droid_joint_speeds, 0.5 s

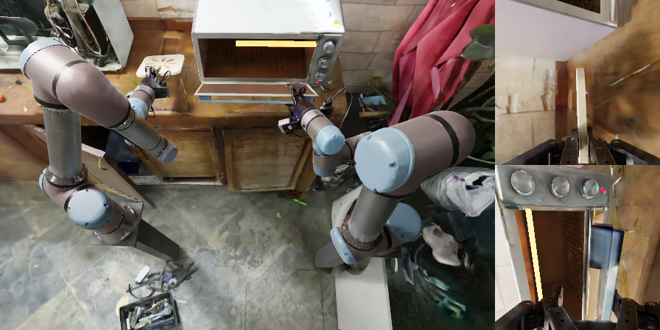R joints 113 -76 142 -222 -90 -80, 454 -137 207, 84 36 -41, -43 -1 -90, 64. L joints 56 -59 138 -228 -58 -107, 599 395 118, 90 3 -44, -44 -1 -90, 12. Camera -221 -18 1122, 39 2 -92, 4 -100 0

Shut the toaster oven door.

[-0.05, -0.06, -0.12, 0.18, 0.04, -0.02, 0.16, 0.07, 0.21, -0.16, -0.17, -0.04, 0.08, 1.00]
